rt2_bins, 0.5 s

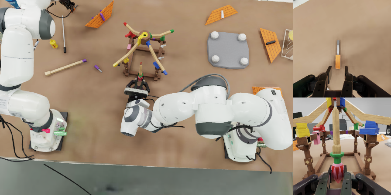R 282 40 71, 98 -12 -16, -12 -99 -1, 26. L 785 550 41, 15 -5 -99, -44 -90 -2, 32. Camera -262 -6 1205, 35 0 -94, 5 -100 2

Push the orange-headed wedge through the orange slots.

0 128 128 128 128 128 128 255 131 128 111 128 130 128 255
